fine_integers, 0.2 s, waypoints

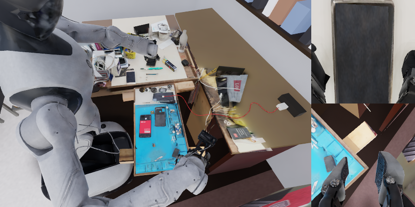R 510 -375 189, 55 38 -74, 58 -82 0, 40. L 536 542 8, 21 55 -81, 90 -43 -6, 106. Camera 244 -528 927, 16 54 -83, 96 -28 0
50976,-37490,18867,-26186,-8293,-10084,4003,53563,54195,801,-22790,-14066,-6894,10590

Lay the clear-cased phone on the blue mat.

50964,-37445,18831,-26200,-8322,-10066,3998,53613,54210,829,-22814,-14108,-6832,10622
